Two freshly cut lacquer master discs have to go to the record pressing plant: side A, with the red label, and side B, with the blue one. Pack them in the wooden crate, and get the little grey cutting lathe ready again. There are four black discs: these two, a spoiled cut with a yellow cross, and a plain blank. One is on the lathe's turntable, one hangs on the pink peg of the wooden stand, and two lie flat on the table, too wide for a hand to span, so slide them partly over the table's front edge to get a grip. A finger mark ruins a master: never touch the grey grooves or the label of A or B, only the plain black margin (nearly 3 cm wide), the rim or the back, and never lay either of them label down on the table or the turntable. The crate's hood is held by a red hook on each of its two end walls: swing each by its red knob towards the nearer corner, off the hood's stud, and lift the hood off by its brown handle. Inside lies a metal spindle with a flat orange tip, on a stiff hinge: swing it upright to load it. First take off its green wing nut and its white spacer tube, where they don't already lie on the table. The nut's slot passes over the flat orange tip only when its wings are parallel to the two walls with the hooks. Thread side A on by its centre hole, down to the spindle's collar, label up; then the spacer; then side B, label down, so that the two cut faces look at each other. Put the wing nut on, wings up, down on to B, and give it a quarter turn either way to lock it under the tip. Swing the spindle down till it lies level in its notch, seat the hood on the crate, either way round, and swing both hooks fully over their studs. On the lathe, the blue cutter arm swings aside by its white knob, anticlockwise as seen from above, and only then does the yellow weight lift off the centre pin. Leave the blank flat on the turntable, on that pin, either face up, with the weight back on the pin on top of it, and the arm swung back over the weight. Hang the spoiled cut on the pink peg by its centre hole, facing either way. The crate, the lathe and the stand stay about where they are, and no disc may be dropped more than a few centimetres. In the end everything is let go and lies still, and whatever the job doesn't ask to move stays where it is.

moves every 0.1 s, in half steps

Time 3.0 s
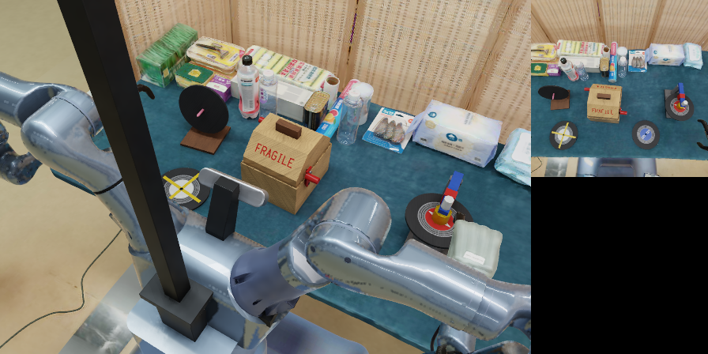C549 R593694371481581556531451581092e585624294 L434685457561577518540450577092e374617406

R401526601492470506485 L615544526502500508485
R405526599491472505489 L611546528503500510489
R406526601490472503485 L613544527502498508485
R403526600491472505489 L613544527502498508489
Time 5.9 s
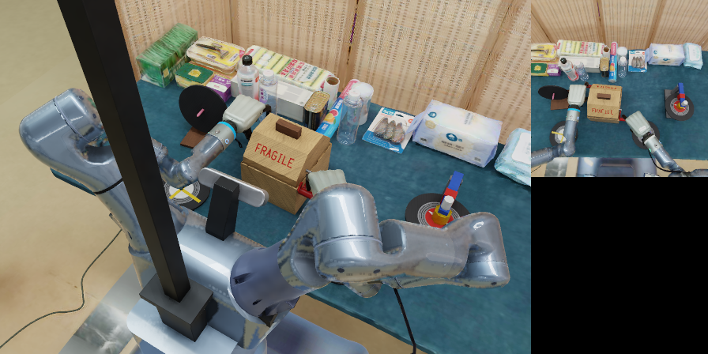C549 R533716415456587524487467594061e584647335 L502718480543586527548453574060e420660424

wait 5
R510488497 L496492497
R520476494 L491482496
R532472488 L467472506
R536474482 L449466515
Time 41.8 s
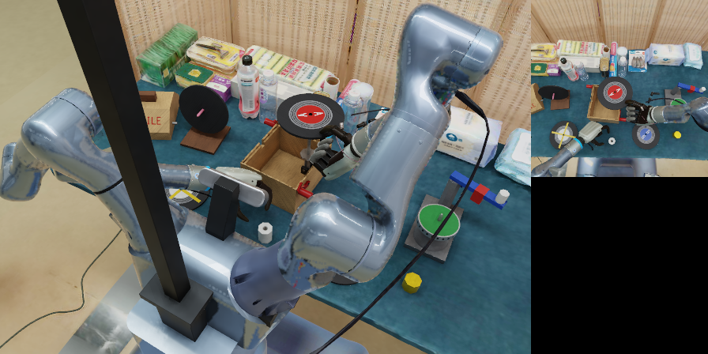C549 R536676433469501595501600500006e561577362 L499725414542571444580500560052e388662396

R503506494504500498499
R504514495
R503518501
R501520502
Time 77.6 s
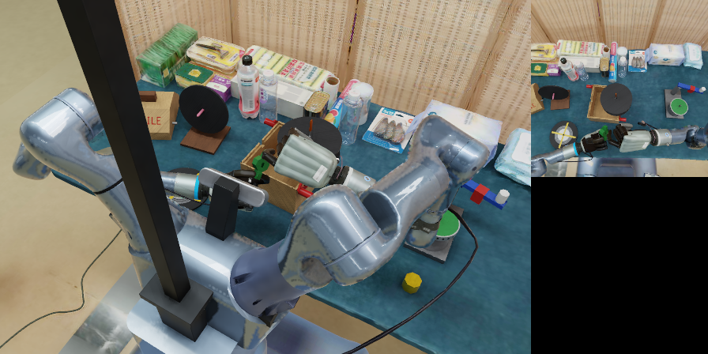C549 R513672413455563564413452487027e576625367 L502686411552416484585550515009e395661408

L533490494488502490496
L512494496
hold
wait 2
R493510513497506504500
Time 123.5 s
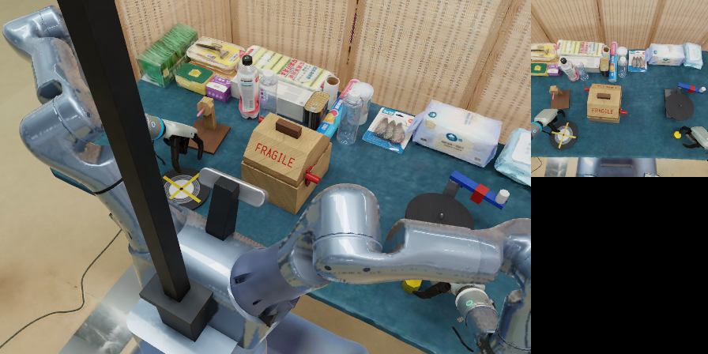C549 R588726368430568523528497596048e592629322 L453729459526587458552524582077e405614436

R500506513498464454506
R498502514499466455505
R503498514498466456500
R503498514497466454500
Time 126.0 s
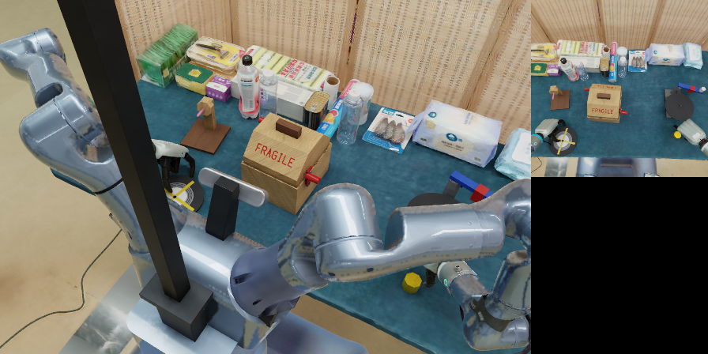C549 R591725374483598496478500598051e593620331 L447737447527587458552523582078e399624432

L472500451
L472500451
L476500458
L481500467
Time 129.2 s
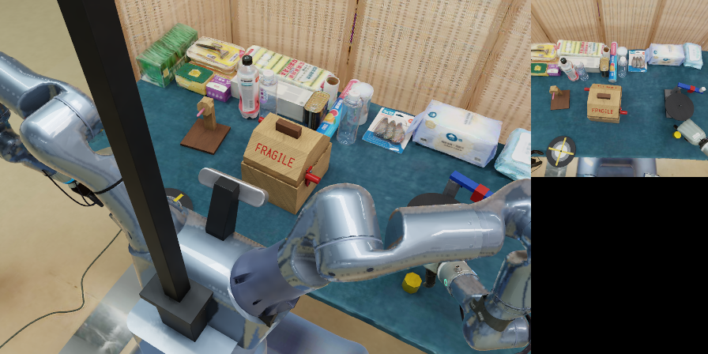C549 R591725374483598496478500598051e593620331 L418725427594529482489576564053e379611414

L456532442467464479494
L464536444467464479491
L470536446465464480494
L478538453464466478492
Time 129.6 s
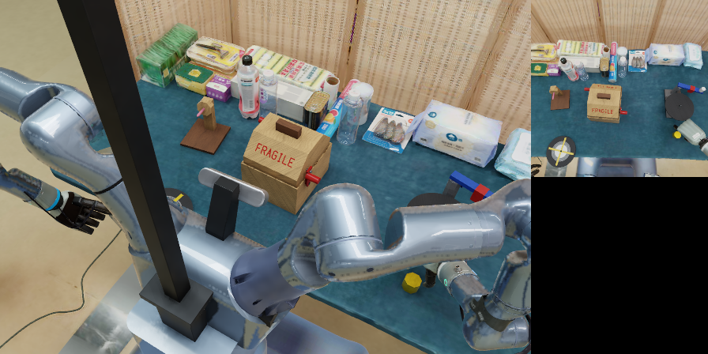C549 R591725374483598496478500598051e593620331 L410732418599512507486591538039e378622413

L486538460464466478494
L508536476463466476500
L520536490461466477500
L531528507468476481500
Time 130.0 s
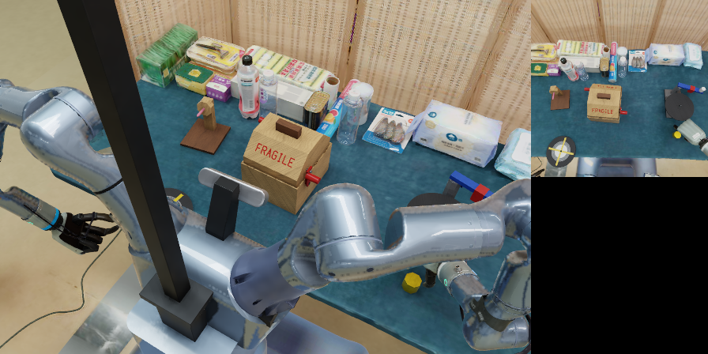C549 R591725374483598496478500598051e593620331 L411739416595502532495600509034e381635413

L535520516474484484500
L523510510486492491500
L510504497
L500502496
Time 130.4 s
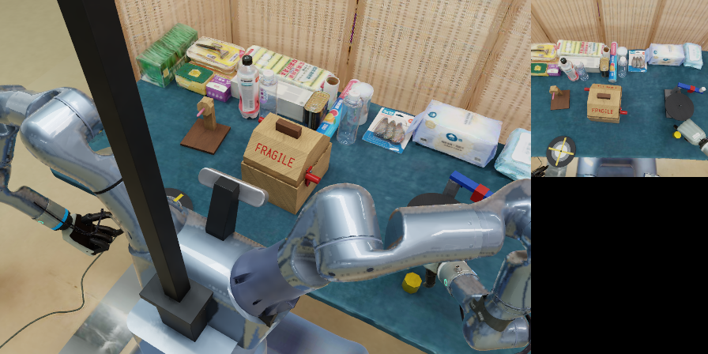C549 R591725374483598496478500598051e593620331 L414741418593500538500600500034e384640415

L500502496
L500502496
L500502496
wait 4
L520502508
L538504516
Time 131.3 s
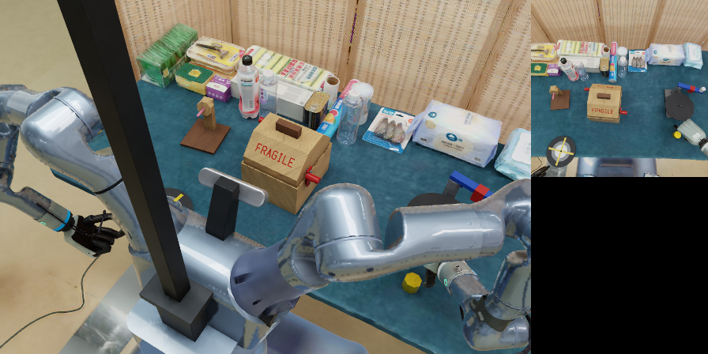C549 R591725374483598496478500598051e593620331 L417741417593500537500600499034e385639416

L545500526504500498500
L542500528
L523500518502500499468
L506498511500500500468
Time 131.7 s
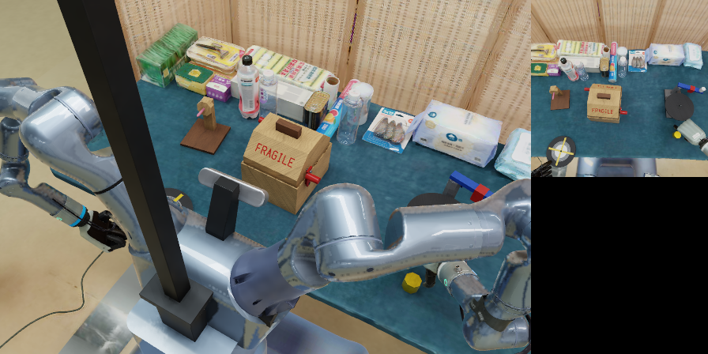C549 R591725374483598496478500598051e593620331 L424741421593499537501600500006e387639419

hold
hold
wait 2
L498490501
L498480501
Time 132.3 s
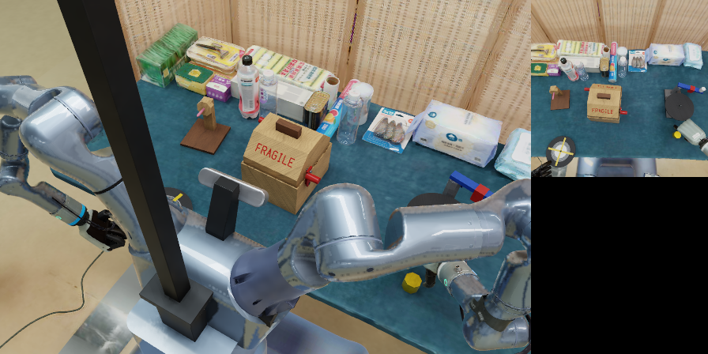C549 R591725374483598496478500598051e593620331 L424741421593499537501600500005e387638419

L499460503
L499444503
L496450505518516509500
L491464505534532518500
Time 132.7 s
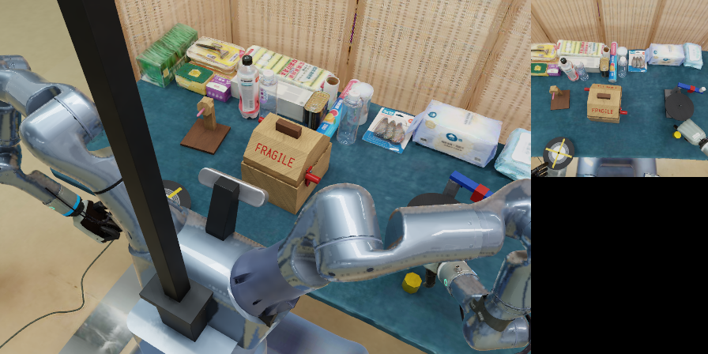C549 R591725374483598496478500598051e593620331 L423731420596501527497600509005e386626421

L490470516536534522500
L494468523536534522500
L500468531538536521500
L503468537538534521500
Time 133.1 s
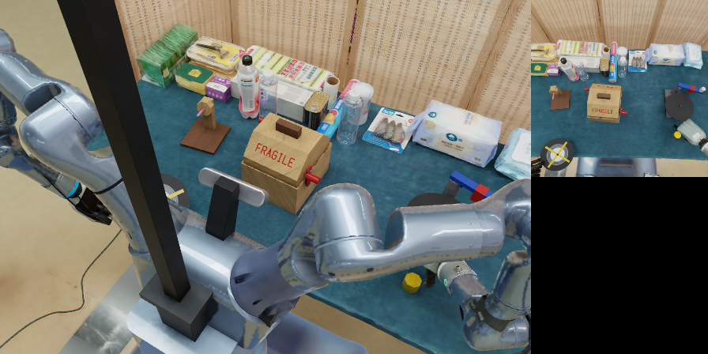C549 R591725374483598496478500598051e593620331 L423725423599513500488592538005e384614421

L508468546538534521500
L512468553535534520500
L516466561535534520500
L521466566538534521500
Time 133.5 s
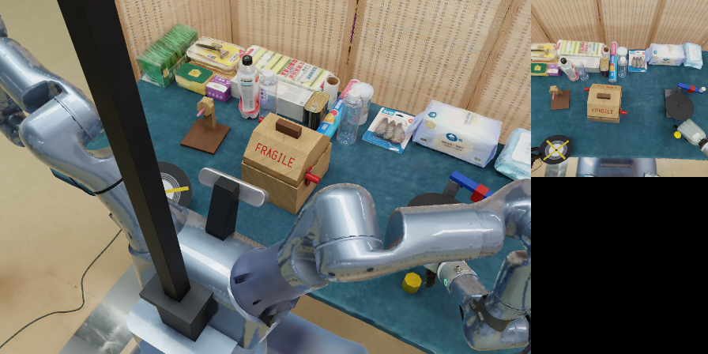C549 R591725374483598496478500598051e593620331 L425719433592531477490575565005e386603420

L525466575537534519500
L531466581536532517500
L538464591539536518500
L541464596539534518500
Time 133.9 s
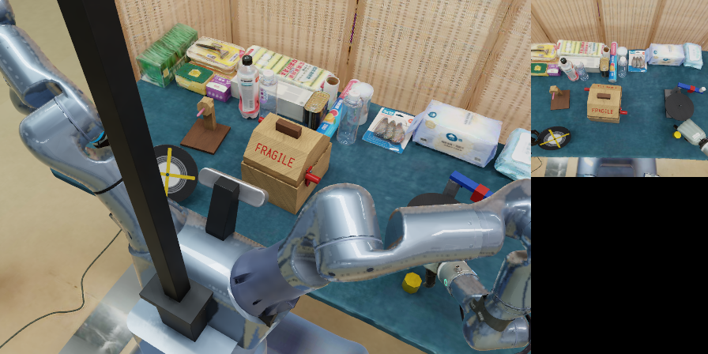C549 R591725374483598496478500598051e593620331 L431713449577553465501554584005e391596423

L545464605539536518500
L549464607537536519500
L550466614537536519500
L552468613536534517500
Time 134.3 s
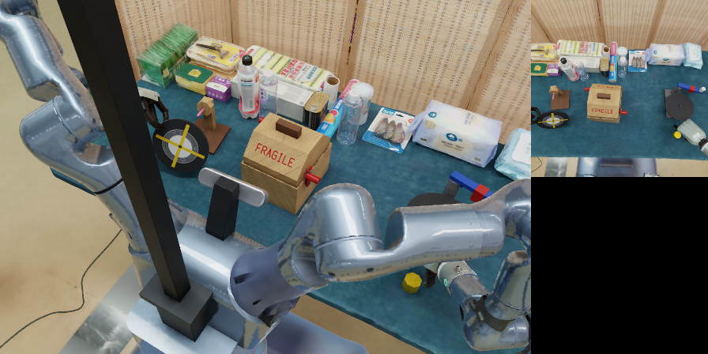C549 R591725374483598496478500598051e593620331 L440706472558573463520531593005e400593428

L552472608533532516500
L556474608531532516500
L543482579522524511500
L530488550514516509500
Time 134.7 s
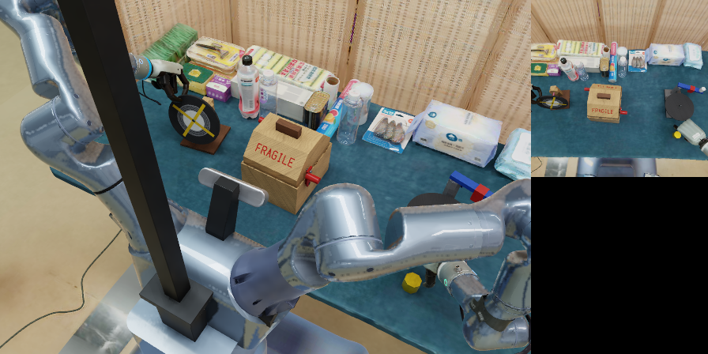C549 R591725374483598496478500598051e593620331 L449701490543585469535516592005e407595432

L511498521505508504500
L508498507
hold
hold
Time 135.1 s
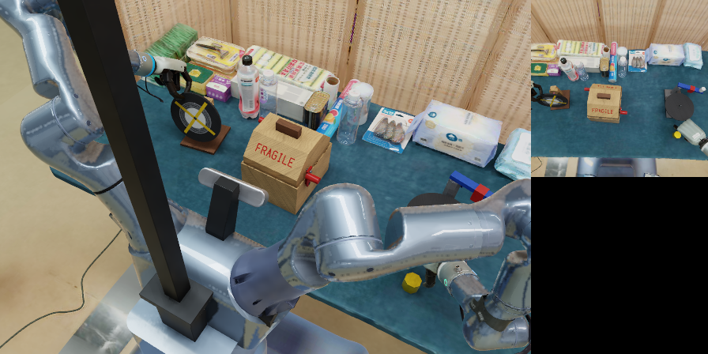C549 R591725374483598496478500598051e593620331 L450701492541586469537516592005e408596433

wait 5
L501502506502498499500
L500506509
L501506515
L503504519
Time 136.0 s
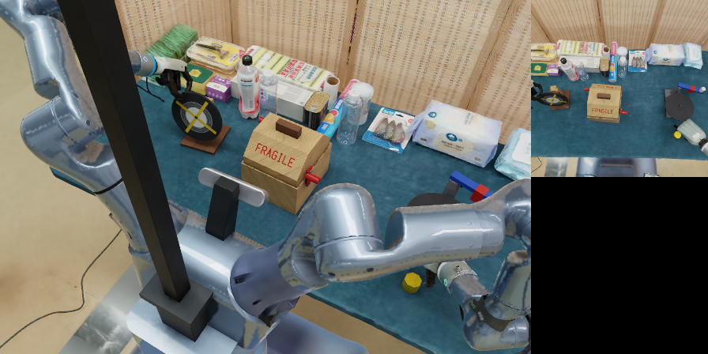C549 R591725374483598496478500598051e593620331 L451702494542585470536515592005e408597433

L507502517
L506504515
L503502510
hold
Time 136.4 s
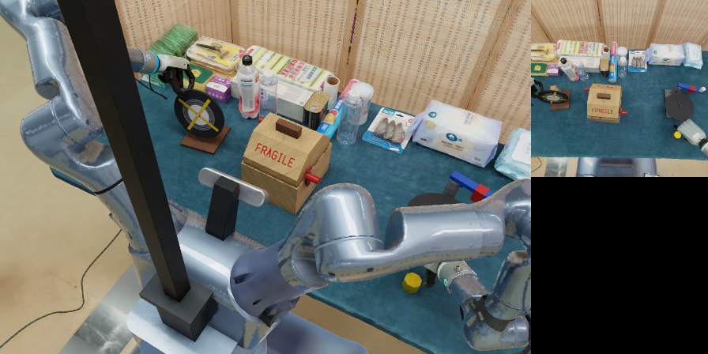C549 R591725374483598496478500598051e593620331 L452702497542586470536515592005e409599434

hold
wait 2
L506502515
L513504529
L513506529
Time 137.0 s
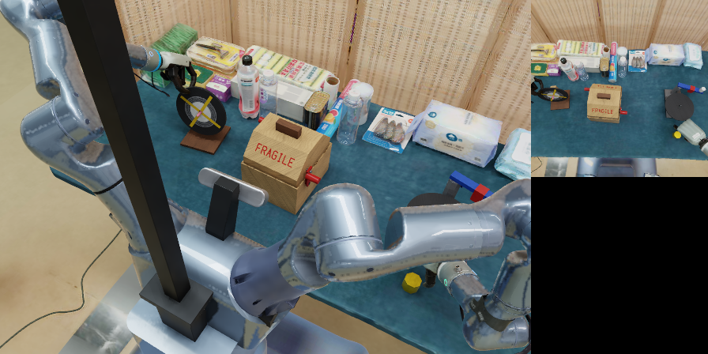C549 R591725374483598496478500598051e593620331 L453702501543585470536515592005e410601435

L511506521
L506504511501500502525
L501502502501500502525
L502500499497498499513
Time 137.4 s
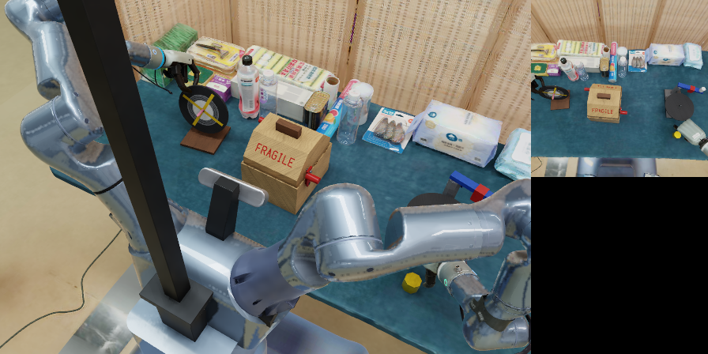C549 R591725374483598496478500598051e593620331 L454703503543585470535515592018e410602436

L501500497498500501505
hold
hold
hold
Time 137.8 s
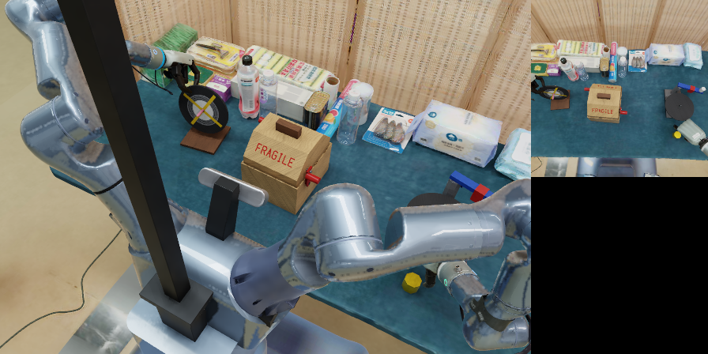C549 R591725374483598496478500598051e593620331 L454703503542586470536515592018e410602436

hold
L493490504
L488480508
L477460516
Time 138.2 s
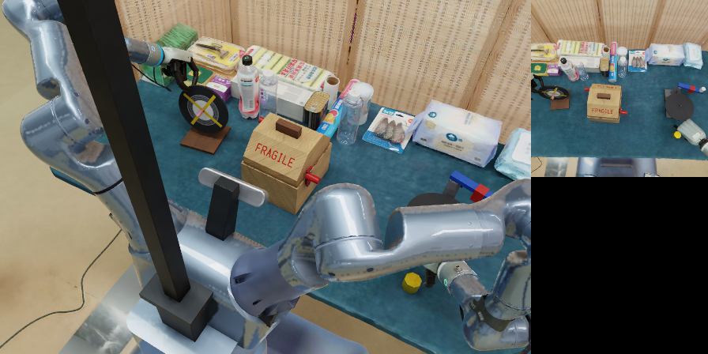C549 R591725374483598496478500598052e593620331 L454701503543585469535515592018e410601435

L469444523
L457448491505504504540
L456460451505506504540
L462474436499498498532
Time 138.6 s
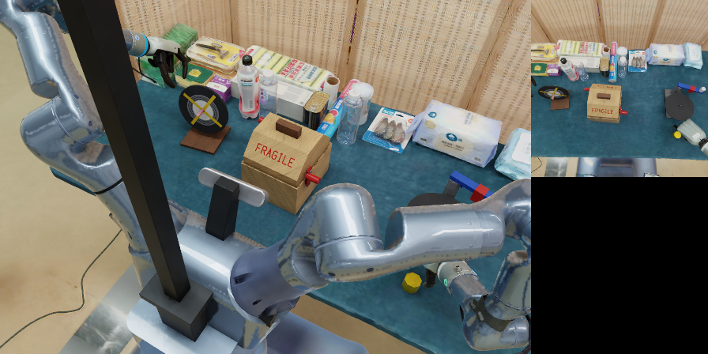C549 R591725374483598496478500598052e593620331 L445691499541586470537515592057e405592430

L471480443499496498517
L488490468498496496509
L497494495500496496505
L501496502
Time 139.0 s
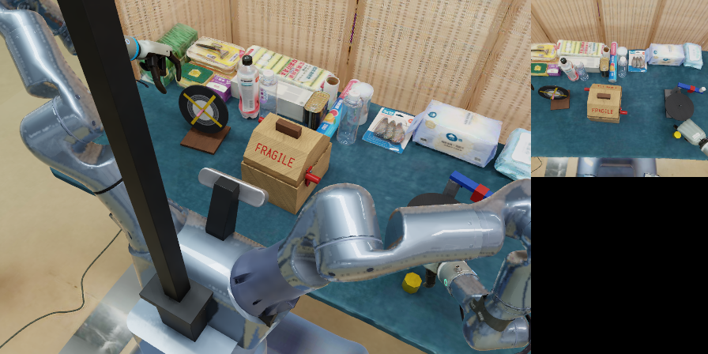C549 R591725374483598496478500598052e593620331 L443689493542586470536515592067e401588426

hold
hold
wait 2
R498512501502496499500
R496526500502494499500
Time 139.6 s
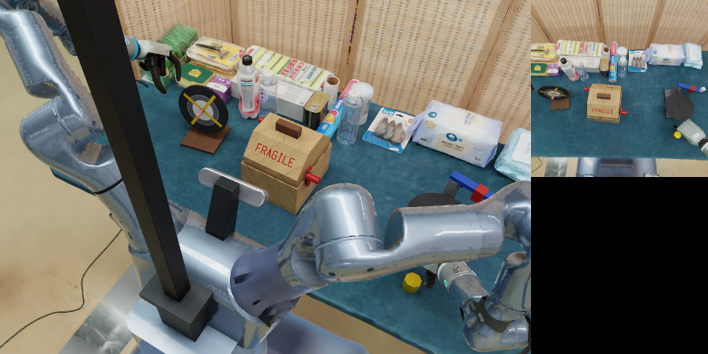C549 R591727374484599496476500597052e592622331 L443689493543585470535515592067e401588426

R492544497500492500500
R489552497500490500500
R489546497502492499500
R490536498
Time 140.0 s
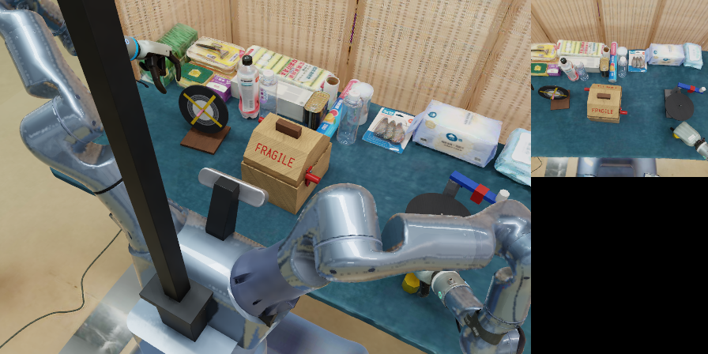C549 R589736373484599496471500596052e591631330 L443689493543585470535515592067e401588426

R494518501500498500469
R498506501500500500469
R501500502500500500489
R501500502500500500494
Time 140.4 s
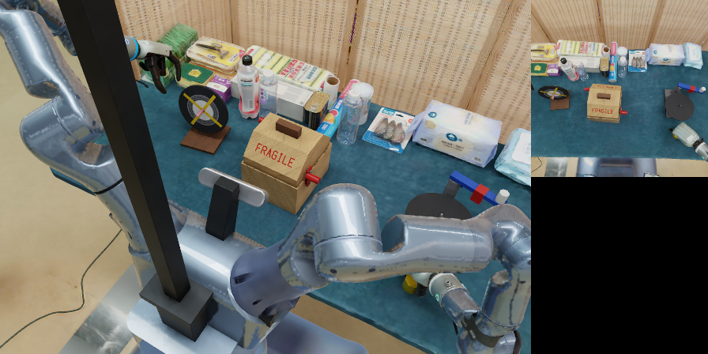C549 R589737373484599495471500596035e591632330 L443689493543585470535515592067e401588426

R501500502500500500494
R501500502500500500494
R501490502500500500504
R500480500
R500458500
R500444500
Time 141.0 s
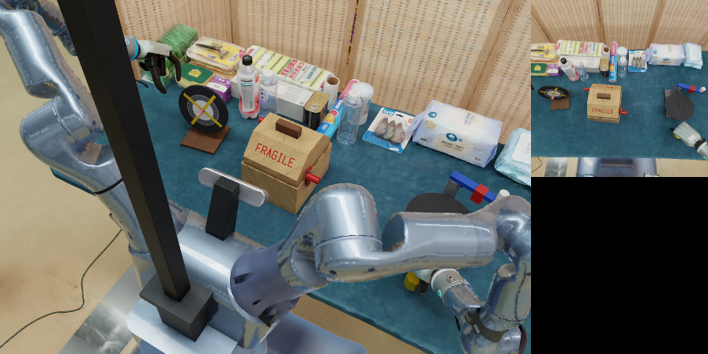C549 R588733373484599495471500596035e592629330 L443689493543585470536514592067e401588426

R510410520502502499500
R521384536500506500500
R530374550502510499500
R535376550501510497500
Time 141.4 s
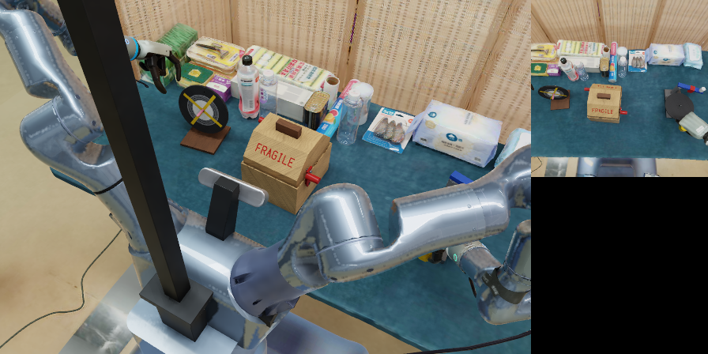C549 R593709381483599496475500597035e591606335 L443689493543585470536514592067e401588426

R541396562500512500500
R549410576501514497500
R552476583500516496500
R552532588501516497500
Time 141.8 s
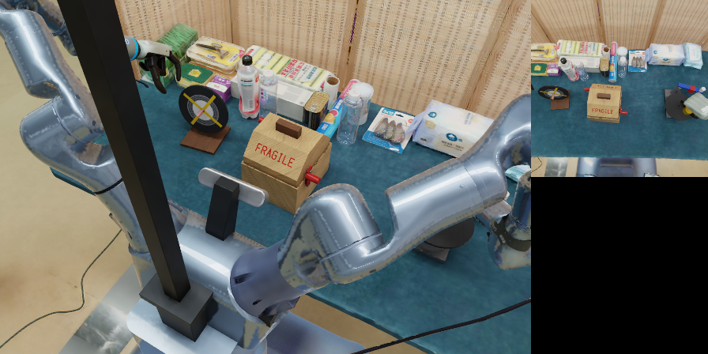C549 R601696395485599499484499599035e586593339 L443689493543585470535514592067e401588426

R537560562498512501500
R523554544500508500500
R510532520
R502512504
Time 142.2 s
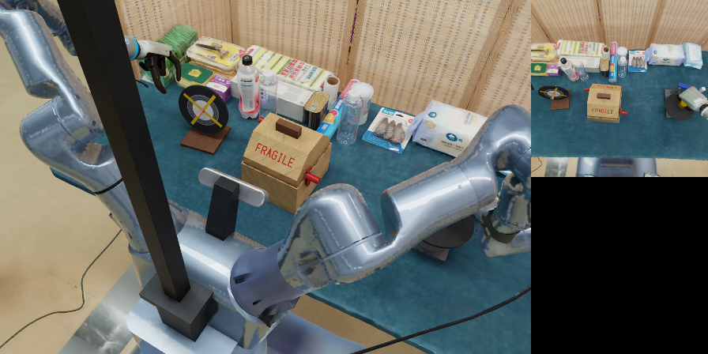C549 R607706404484599499491500600035e587603346 L443689493543585470535514592067e401588426

hold
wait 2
R502506499500500504500
R501510502500500509500
R500522500
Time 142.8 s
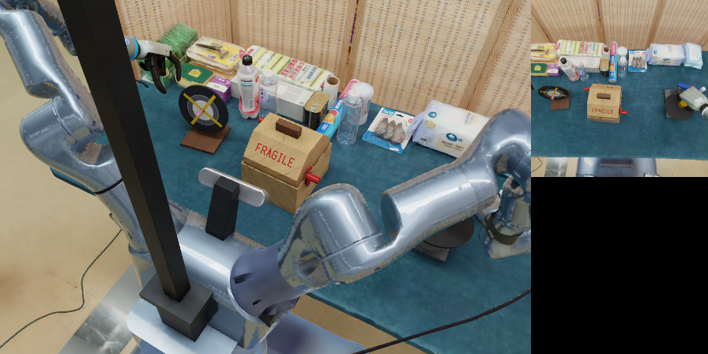C549 R607708404481598499491499600035e588605346 L443689493543585470536514592067e401588426

R499532498
R497532499
R499524503
R500514500500500500523
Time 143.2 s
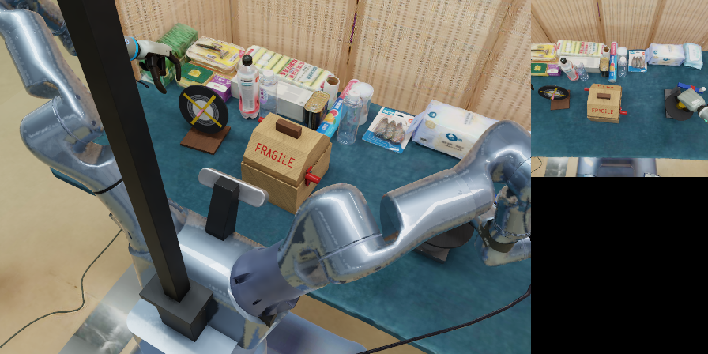C549 R607713404480598499491499600036e589610346 L443689493543585470535514592067e401588426

R500504500500500500523
R500500500500500500510
hold
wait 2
R504486498
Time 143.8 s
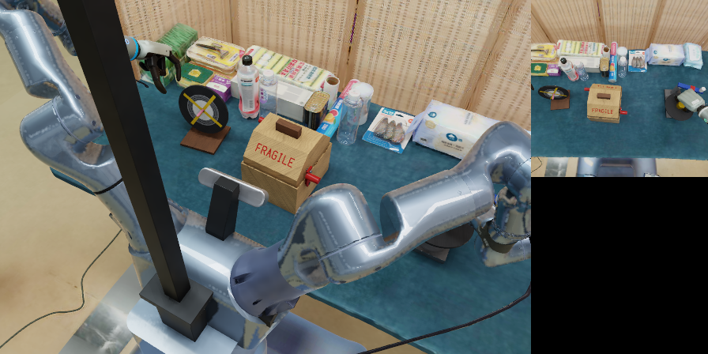C549 R607713404480598499491499600045e588609346 L443689493543585470535514592067e401588426

R506470499
R510444502
R513424500
R550430506502502481496
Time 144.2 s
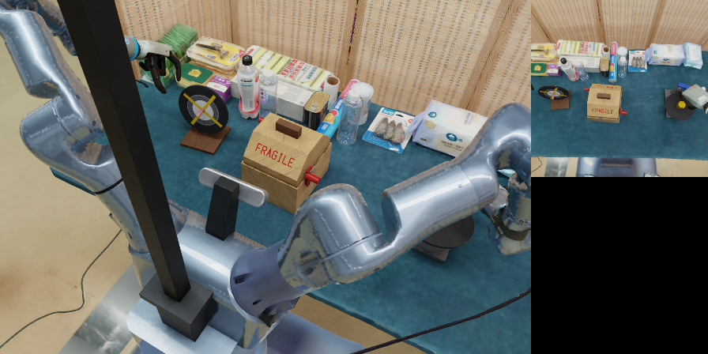C549 R611702405483599500491499600045e587601345 L443689493543585470535514592067e401588426

R583446509501504463500
R596464511501508463500
R599472514500508466500
R587482511500506470500
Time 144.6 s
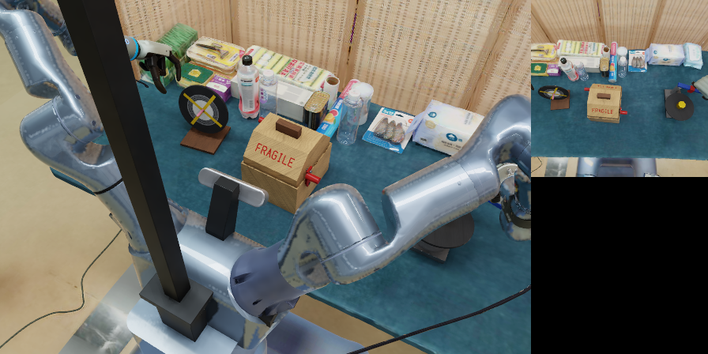C549 R630694407509600500495500600045e586598345 L443689493543585470535514592067e401588426

R571486511501504475500
R537494506501502488500
R510500502
hold
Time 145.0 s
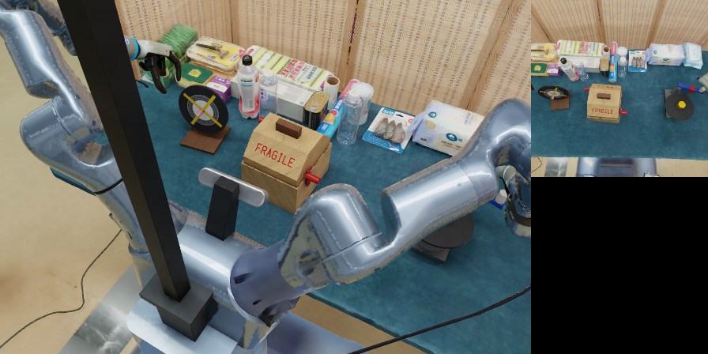C549 R637693408517599501497500600045e587600346 L443689493543585470535514592067e401588426

hold
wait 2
R504520500
R509540500501500497500
R508550498
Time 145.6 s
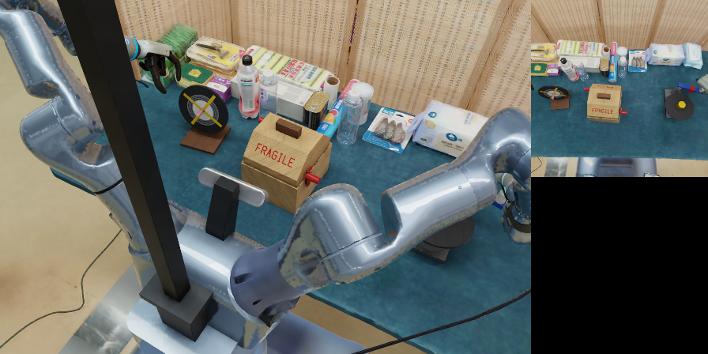C549 R638698408518598501496500600045e588605346 L443689493543585470535514592067e401588426

R506548499
R504526500500500500468
R500508500500500500468
R501498502500500500490
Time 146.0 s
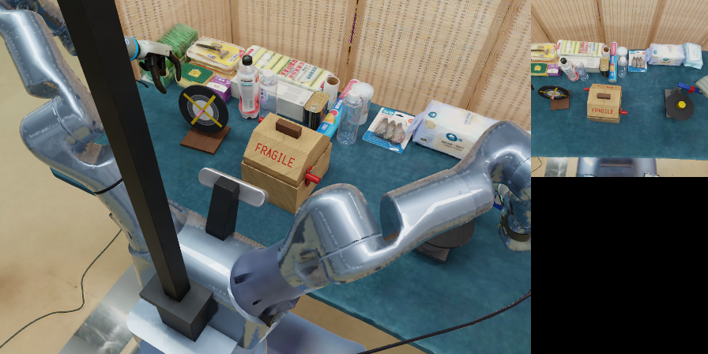C549 R639703408518598501496500600020e589609346 L443689493543585470535514592067e401588426

hold
R481500485
R460500471
R438498467
